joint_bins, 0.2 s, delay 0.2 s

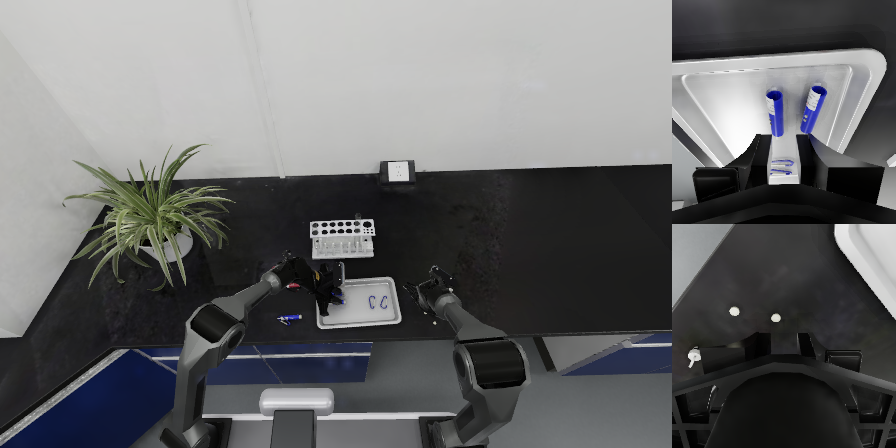R joints 5 100 -51 -19 34 63, 337 -312 39, 27 -18 -95, 68 73 6, 24. L joints -31 126 -90 -37 46 82, 371 -36 41, 4 -53 -85, 100 1 4, 20. Camera -56 -58 921, 63 2 -77, 0 -100 -3

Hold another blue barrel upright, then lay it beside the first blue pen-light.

128 128 128 128 128 128 69 128 127 128 128 128 128 58
